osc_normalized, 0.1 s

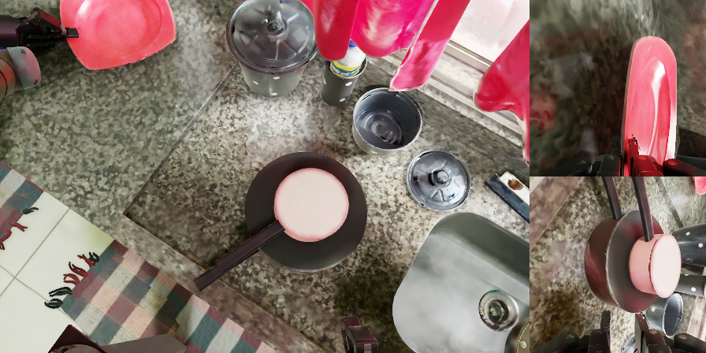R 349 -36 383, 58 41 -70, 58 40 71, 24. L 554 752 228, 71 -45 -54, 46 -29 84, 8. Camera 296 83 1108, 24 16 -96, 55 -84 0

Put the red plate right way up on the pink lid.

[0.000, 0.000, 0.000, 0.000, 0.000, 0.000, 0.46, -0.040, -0.062, 0.117, -0.016, -0.030, -0.007, 1.00]
